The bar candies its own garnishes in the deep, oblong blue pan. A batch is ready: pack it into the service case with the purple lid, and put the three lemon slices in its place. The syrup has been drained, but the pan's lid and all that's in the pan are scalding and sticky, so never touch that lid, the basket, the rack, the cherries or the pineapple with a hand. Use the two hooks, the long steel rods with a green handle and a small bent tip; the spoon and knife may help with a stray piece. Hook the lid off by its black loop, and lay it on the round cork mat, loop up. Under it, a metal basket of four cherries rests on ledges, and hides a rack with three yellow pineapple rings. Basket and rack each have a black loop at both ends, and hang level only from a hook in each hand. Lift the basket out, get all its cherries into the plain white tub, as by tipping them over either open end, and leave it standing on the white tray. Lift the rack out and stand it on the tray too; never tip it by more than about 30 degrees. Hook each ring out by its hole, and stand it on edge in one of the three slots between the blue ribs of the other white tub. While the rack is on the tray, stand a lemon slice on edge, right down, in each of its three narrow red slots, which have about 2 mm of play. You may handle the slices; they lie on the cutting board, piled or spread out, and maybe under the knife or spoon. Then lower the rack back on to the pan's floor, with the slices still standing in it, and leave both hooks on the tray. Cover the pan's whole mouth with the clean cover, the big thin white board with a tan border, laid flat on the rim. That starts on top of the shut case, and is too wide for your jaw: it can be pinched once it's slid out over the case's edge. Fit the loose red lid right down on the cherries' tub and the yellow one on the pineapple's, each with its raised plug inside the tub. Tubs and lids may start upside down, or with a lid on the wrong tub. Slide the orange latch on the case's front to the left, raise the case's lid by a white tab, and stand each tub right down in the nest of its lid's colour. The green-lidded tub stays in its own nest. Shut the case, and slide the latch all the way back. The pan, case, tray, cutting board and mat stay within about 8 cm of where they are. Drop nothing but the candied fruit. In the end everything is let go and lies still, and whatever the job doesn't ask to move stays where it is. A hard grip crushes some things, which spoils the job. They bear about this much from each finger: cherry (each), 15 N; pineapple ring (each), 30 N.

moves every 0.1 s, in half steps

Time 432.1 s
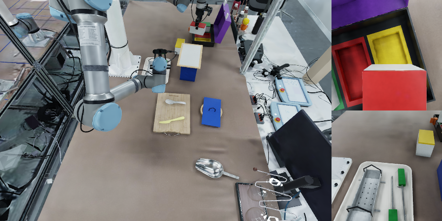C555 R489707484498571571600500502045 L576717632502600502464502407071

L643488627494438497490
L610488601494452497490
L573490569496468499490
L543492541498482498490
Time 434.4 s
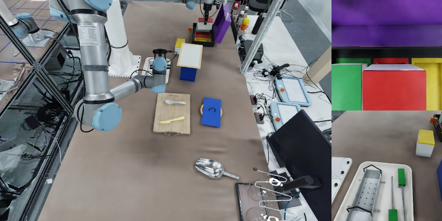C555 R489707484498571571600500502045 L593715647503600500488500401071

L499524496507500495490
L497530492509500495490
L497530494507500495490
L495532495509500495490
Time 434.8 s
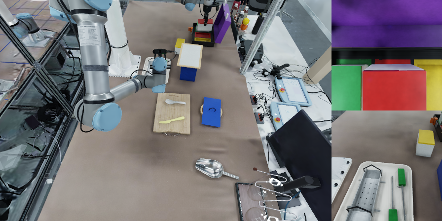C555 R489707484498571571600500502045 L593718647505600503488504401071

L495534495509500495490
L494536497510500497490
L494536497510500497490
L494536497510500497490
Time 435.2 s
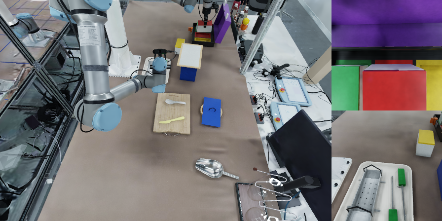C555 R489707484498571571600500502045 L592721646507600506489507401071

L496534497508500497490
L496534497508500497490
L498536496506500497490
L498532496
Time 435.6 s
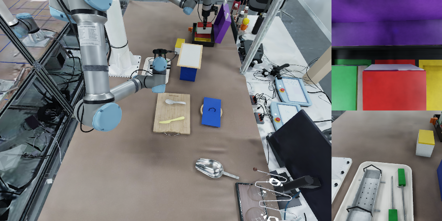C555 R489707484498571571600500502045 L592725646508599510489511401071

L498532496
L498532496
L498528496
L498530496
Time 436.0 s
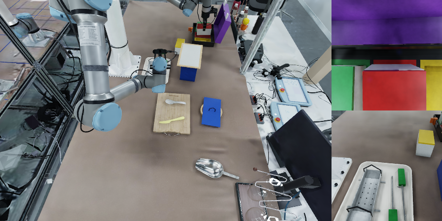C555 R489707484498571571600500502045 L592729646509599511489512401071

L498530496
L496528499
L494522497
L491516495
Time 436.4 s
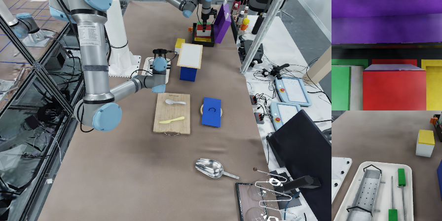C555 R489707484498571571600500502045 L592732646509599511489512401071

L489510491
L487508492
L489508495494502501490
L492508501488502502490
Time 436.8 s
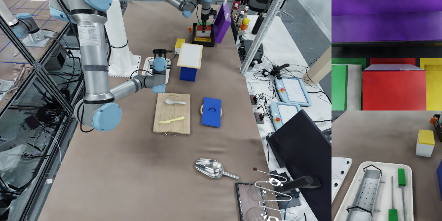C555 R489707484498571571600500502045 L591732645509599510489511401071

L494508501486502502490
L495510505482502502490
L497510506482502502490
L497508506482502502490
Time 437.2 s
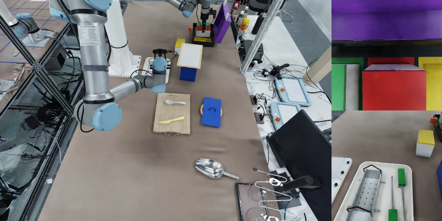C555 R489707484498571571600500502045 L591733645508600503488504401071

L499510506486502504490
L499510504490502503490
L498510502494500503490
L500510502
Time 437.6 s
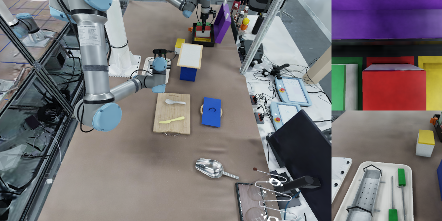C555 R489707484498571571600500502045 L591734646507600499488500401071

L500508502
L500508502500500502490
L500508500
L502508500
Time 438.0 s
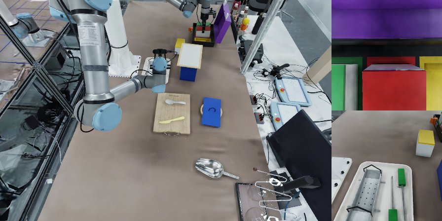C555 R489707484498571571600500502045 L591735646507600498488499401071

L502508500501500504490
L500508500
L500508500501500506490
L500508500501500508490
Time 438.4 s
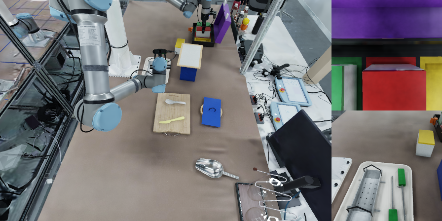C555 R489707484498571571600500502045 L591736646505600499488499401071

L502506500501500508490
L502506500501500510490
L502506500501500508490
L502504500
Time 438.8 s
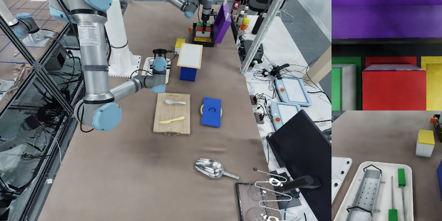C555 R489707484498571571600500502045 L592737646502600499488499401071

hold
hold
hold
hold
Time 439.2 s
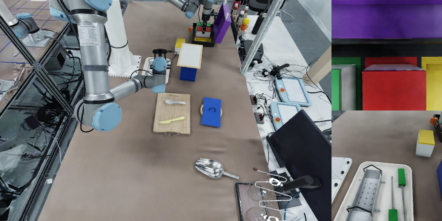C555 R489707484498571571600500502045 L592737646500600499488499401071

hold
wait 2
L498500500500500498514
L498500500500500498509
L500500500500500498509
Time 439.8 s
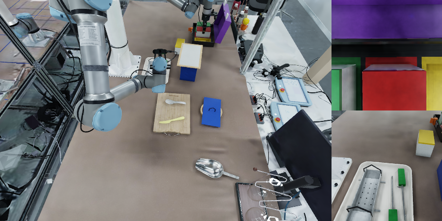C555 R489707484498571571600500502045 L592737646501600499488499401071

L498500500500500500509
L498500500500500500508
hold
hold
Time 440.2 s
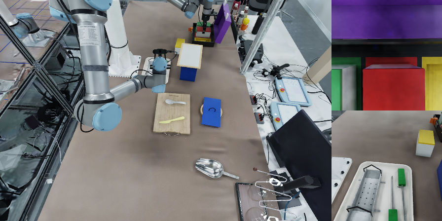C555 R489707484498571571600500502045 L592737646501600499488499401080

hold
hold
hold
hold
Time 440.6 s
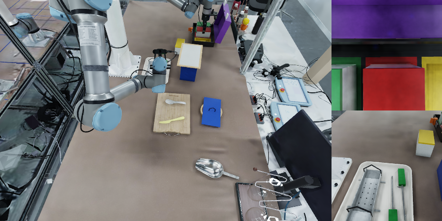C555 R489707484498571571600500502045 L592737646501600499488499401080

hold
hold
hold
hold
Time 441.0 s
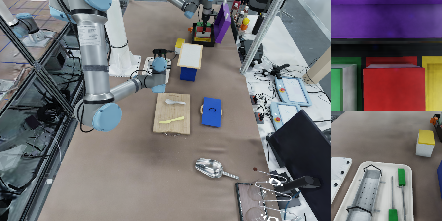C555 R489707484498571571600500502045 L592737646501600499488499401080

L500466500
L500432500
L502398500
L502374502
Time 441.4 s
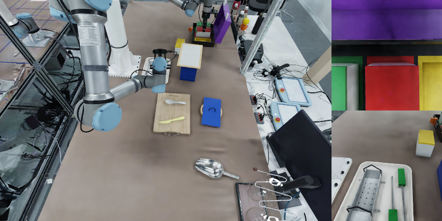C555 R489707484498571571600500502045 L591730646501600499488499401080

L502398502
L500426502
L500458502
L500478502
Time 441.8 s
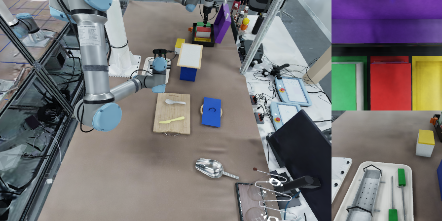C555 R489707484498571571600500502045 L591721646501600499488499401080

L502488502
L502494502
L502496502
L502496502
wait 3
L499500496500504500500
L490504485500512500500
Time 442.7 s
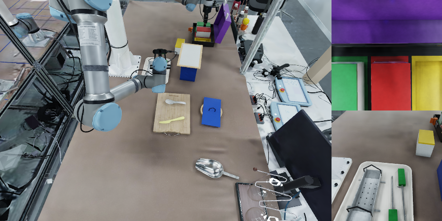C555 R489707484498571571600500502045 L591720646501600499488499401080

L476510467502526500500
L459518443502542500500
L437528419504560501500
L419532397504576501500
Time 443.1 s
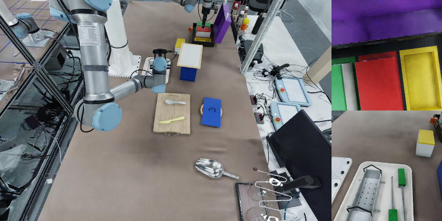C555 R489707484498571571600500502045 L587721640501600500472500404080

L400534382504590501500
L383536370504602501500
L368534361504612501500
L357532357502618504500
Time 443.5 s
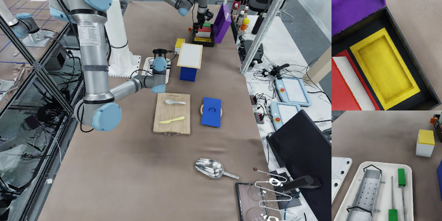C555 R489707484498571571600500502045 L577725627500600501441501419080

L347528358502620504500
L342522363502620504500
L340516369500618502500
L344510379500614502500
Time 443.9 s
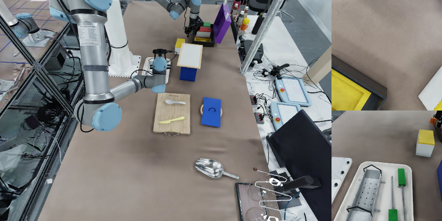C555 R489707484498571571600500502045 L559728610500600502410501457080

L351506392498606502500
L363502404498596502500
L379500421498584502500
L399498436498568500500
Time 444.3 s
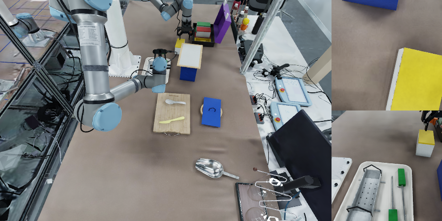C555 R489707484498571571600500502045 L540728597500600502400500503080

L426498455498550500500
L452498472498532500500
L472500483498518500500
L485500492500510500500
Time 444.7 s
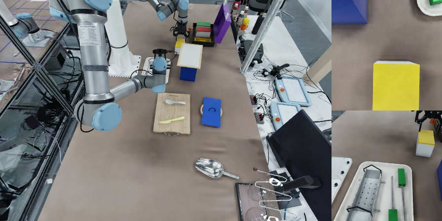C555 R489707484498571571600500502045 L533728593500600501402500520080

L491502495
L496502497
L496502499
L498502498
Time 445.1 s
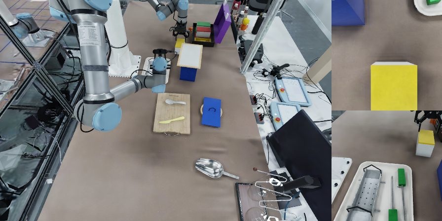C555 R489707484498571571600500502045 L533728592500600501402500521080

L498500496
hold
hold
L498500496
L498500496
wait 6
L500510502500500500508
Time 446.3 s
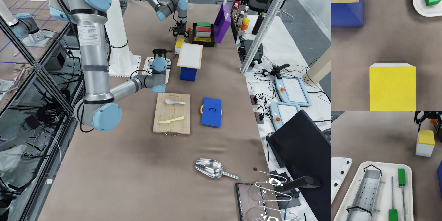C555 R489707484498571571600500502045 L532728592500600501402500521080

L500518502500500500508
L500524502500500500508
L501530504500498500508
L501530504
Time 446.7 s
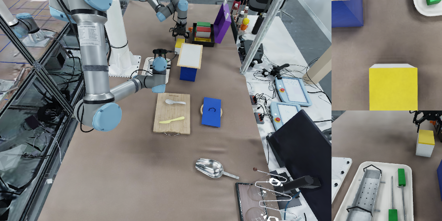C555 R489707484498571571600500502045 L532730592500600501402500522088

L501528504
L501526504
L501524504
L501522504
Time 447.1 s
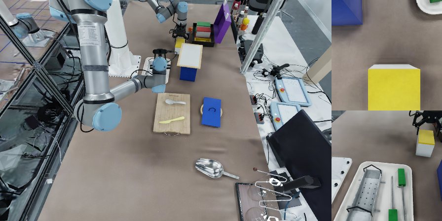C555 R489707484498571571600500502045 L532732592500600501402500521088

L501520504
L501518504
L501518504
L500516502
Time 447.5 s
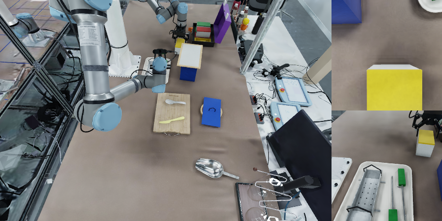C555 R489707484498571571600500502045 L532734592500600501402500521088

L500516502
L500514502
L500512502
L500512502
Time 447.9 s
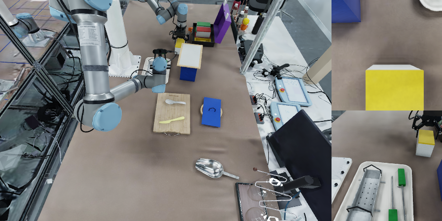C555 R489707484498571571600500502045 L532736592500600501402500521088

L500510502
L500510502
L500510502
L500510502
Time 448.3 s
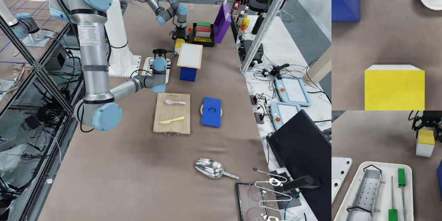C555 R489707484498571571600500502045 L532737592500600501402500521088

L500510502
L500512502
L500512502
L500510502
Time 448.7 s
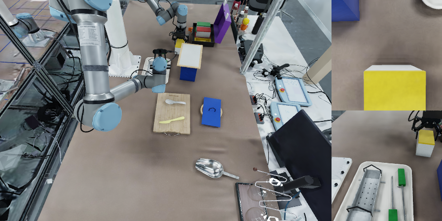C555 R489707484498571571600500502045 L532738592500600501402500521088

L502508502
L502506502
L502504502
hold
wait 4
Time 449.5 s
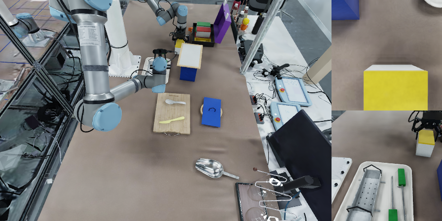C555 R489707484498571571600500502045 L532739592500600501402500521088

hold
hold
L500500500500500500460
L500500500500500500460
L500500500500500500460
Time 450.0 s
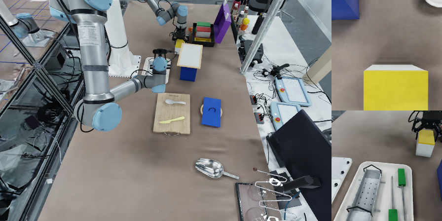C555 R489707484498571571600500502045 L532739592500600501402500521081

hold
L500500500500500500460
L500500500500500500460
L500500500500500500460
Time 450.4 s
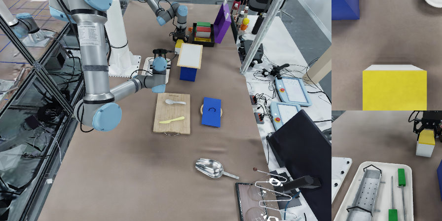C555 R489707484498571571600500502045 L532739592500600501402500521071

L500500500500500500460
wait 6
L500464500
L500428500
L504400503500498500490
L509382505500494500490
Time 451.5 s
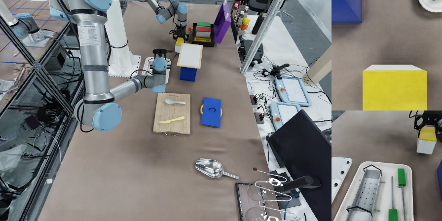C555 R489707484498571571600500502045 L532732592500600501402500520071

L524382515500486500490
L537384522500476500490
L533412518500480500490
L526440513500484500490
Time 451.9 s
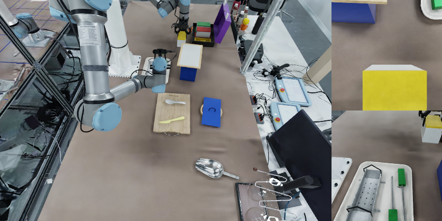C555 R489707484498571571600500502045 L536720594500600501401500513071

L515464506500490500490
L508480503
L504490499
L502494500
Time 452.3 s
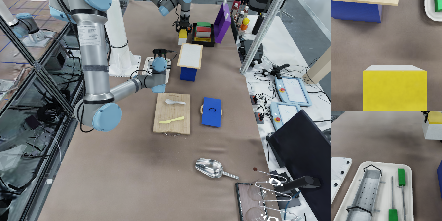C555 R489707484498571571600500502045 L537717595500600501400499510071

L500496498
L500496498
L500496498
L500496498
L500496498
L500496500
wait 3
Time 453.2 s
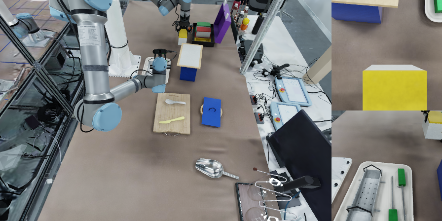C555 R489707484498571571600500502045 L537716595500600501400500510071

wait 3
L504502501500498500490
L515504504500490500490
L530506510500478498490
L550508516500462498490
L569510523500444498490
L589510531500430498490
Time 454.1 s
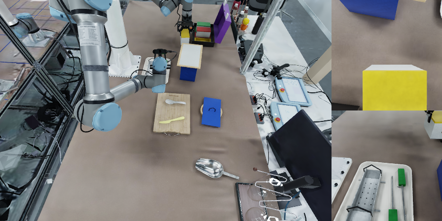C555 R489707484498571571600500502045 L542717597500600501400500496071

L604510539500416498490
L617508548500406498490
L626506555500398498490
L633502562500392498490
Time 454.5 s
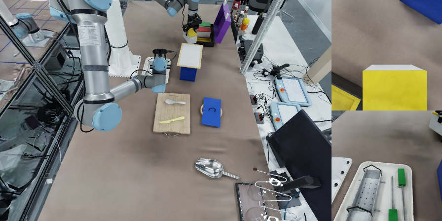C555 R489707484498571571600500502045 L555718602501600501409501459071

L636500568498388496490
L636496572498386496490
L632492574498388496490
L626488575496392497490
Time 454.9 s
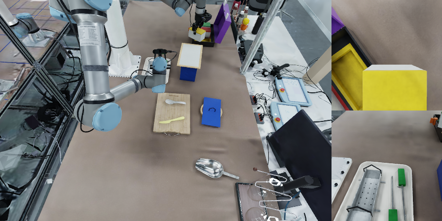C555 R489707484498571571600500502045 L572718611501600501437502422071

L616486572496400499490
L603486568496410499490
L590486559496422499490
L573488549498436498490
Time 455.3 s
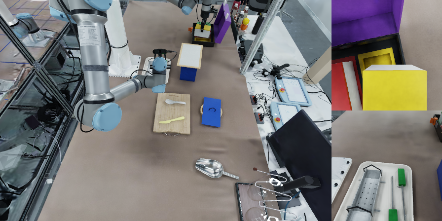C555 R489707484498571571600500502045 L584716619502600500472501404071

L553490536498452498490
L535494524498470498490
L520496514500482500490
L511498507500492500490
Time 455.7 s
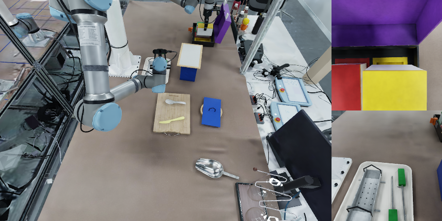C555 R489707484498571571600500502045 L589715623503600500487500401071

L506498501
hold
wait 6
L500508500502500498490
L498516498504498498490
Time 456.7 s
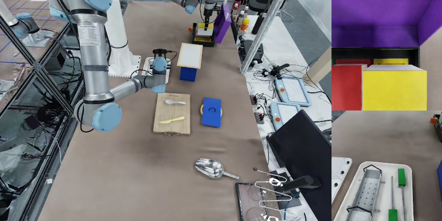C555 R489707484498571571600500502045 L590715623503600500488501401071

L498524498507498495490
L496532497509500495490
L495534495509500495490
L495534495509500495490
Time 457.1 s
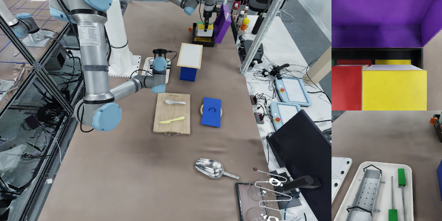C555 R489707484498571571600500502045 L590718623505600504489504401071

L495534495509500495490
L495534495509500495490
L495534495509500495490
L495534495509500495490
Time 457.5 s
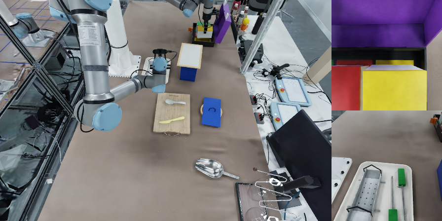C555 R489707484498571571600500502045 L590722622507599508489508401071

L495534495509500495490
L495534495507500495490
L495536495508500497490
L495532495506500497490
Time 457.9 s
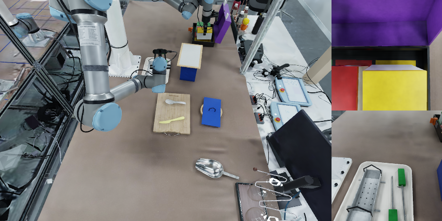C555 R489707484498571571600500502045 L589726622509599511490512401071

L495532495
L496532497
L496528497
L498530496
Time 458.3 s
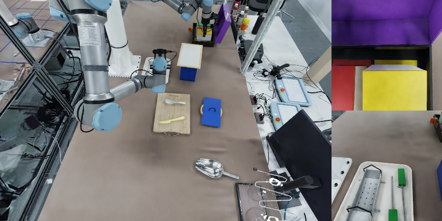C555 R489707484498571571600500502045 L589729622510599512490513401071

L498530496
L498528496
L495522495
L491516493
